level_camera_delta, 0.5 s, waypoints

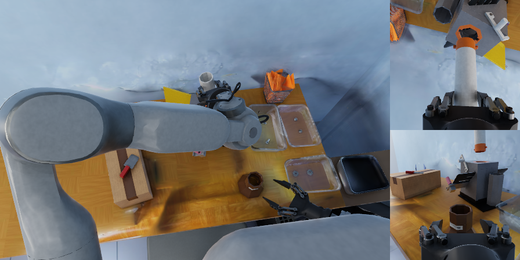R 258 896 215, -77 29 56, 59 1 81, 75. L 40 659 479, -14 60 79, -94 17 -30, 44. Camera 990, 0 90 44, 100 0 0

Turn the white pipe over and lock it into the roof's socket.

R500500501500500500501 L519509507510521522456
